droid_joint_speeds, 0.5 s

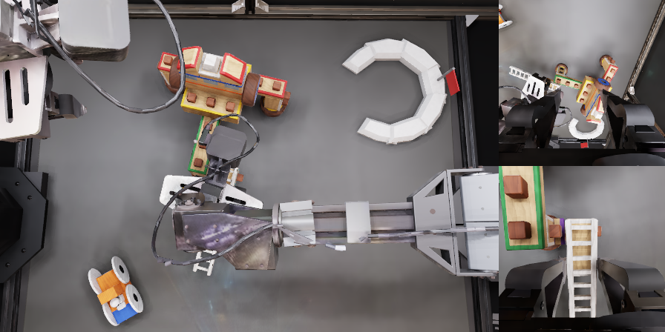R joints 1 42 -29 -19 86 110, 50 45 73, 30 -11 -95, -27 -96 3, 31. L joints 27 -11 -3 0 94 18, 152 188 322, 7 -16 -98, 99 12 5, 50. Camera 3 0 712, 14 0 -99, 0 -100 0

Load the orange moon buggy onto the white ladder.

[0.12, 0.18, -0.14, -0.30, 0.17, 0.16, 1.00, 0.00, 0.00, 0.00, 0.00, 0.00, 0.00, 0.10]
